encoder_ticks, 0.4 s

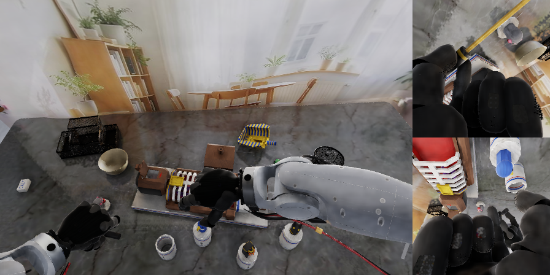R joints -31 -40 -1 -106 -38 -15 0, 344 11 151, -38 39 -84, -67 -74 -5, 36, tips -20 -127 217, -5 -166 202, -6 -114 116, 1 -118 100, 4 -112 83. L joints 68 -8 -13 -117 54 23 14, 328 244 78, 0 -20 -98, 97 -25 5, 12, tips -6 158 190, 0 166 181, -14 134 98, -5 130 90, 3 129 80. Camera 93 -19 711, 66 1 -75, -1 -100 -2
1694,1596,2035,845,1616,1877,2044,36,-20,-127,217,-5,-166,202,-6,-114,116,1,-118,100,4,-112,83,2827,1959,1901,716,2664,2307,2211,12,-6,158,190,0,166,181,-14,134,98,-5,130,90,3,129,80

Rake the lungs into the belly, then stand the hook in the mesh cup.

1696,1592,2039,857,1609,1870,2023,39,-19,-128,217,-5,-166,202,-6,-114,116,1,-118,100,4,-112,83,2842,1951,1898,696,2591,2325,2334,0,-7,158,190,0,166,181,-14,134,98,-5,130,90,3,129,80
